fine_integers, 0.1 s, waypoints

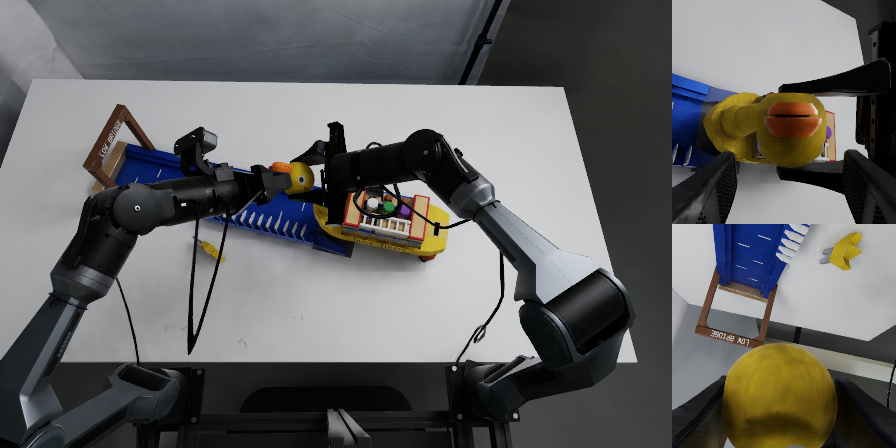R 318 45 256, 13 83 -54, -98 2 -21, 52. L 292 89 290, 47 -65 -60, -14 -72 68, 58. Camera -6 2 851, 38 -2 -92, -1 -100 2
31840,4531,25645,-16396,14974,6639,5207,29243,8929,28967,22903,657,6420,5788

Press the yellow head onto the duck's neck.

31840,4531,25645,-16271,15047,6558,1114,29957,8060,28451,22915,652,6569,5783
